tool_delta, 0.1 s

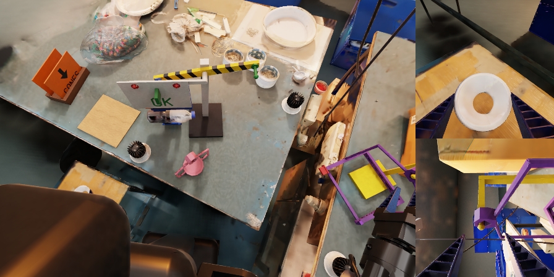R 516 532 58, 61 0 79, 1 100 0, 59. L -585 975 83, -35 50 80, 92 0 40, 81. Camera 762, 0 94 35, 100 0 0

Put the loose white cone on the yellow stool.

R500500500500500500501 L498500501500500500488
